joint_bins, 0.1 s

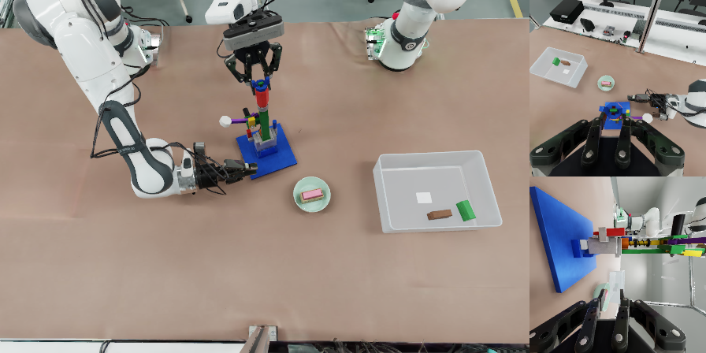R joints 22 47 3 -100 96 105 120, 509 -21 112, -19 97 -13, -7 12 99, 30. L joints -83 12 21 -96 25 110 -89, 393 12 370, 44 17 -88, 35 -94 0, 31. Camera 871 50 1022, -35 -4 -94, 0 100 -4

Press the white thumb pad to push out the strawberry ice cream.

128 128 128 128 128 128 128 90 128 128 128 127 128 129 128 0
